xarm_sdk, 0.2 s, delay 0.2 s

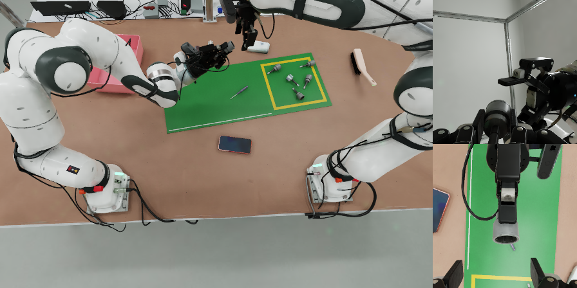R 422 -97 401, -2 9 -100, 98 21 0, 76. L 424 -46 366, 14 -83 54, -9 53 84, 32. Camera -174 26 1018, 31 -2 -95, -4 -100 1
right.set_servo_cartesian([422.0, -96.6, 400.6, -179.9, -5.5, 102.1])
right.set_gripper_position(728)
left.set_servo_cartesian([423.9, -46.5, 365.7, 57.2, 0.1, 9.6])
left.set_gripper_position(304)

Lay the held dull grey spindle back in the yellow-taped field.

right.set_servo_cartesian([428.2, -70.4, 385.6, -180.0, -3.0, 102.6])
right.set_gripper_position(724)
left.set_servo_cartesian([423.9, -46.5, 365.7, 57.3, 0.1, 9.5])
left.set_gripper_position(0)
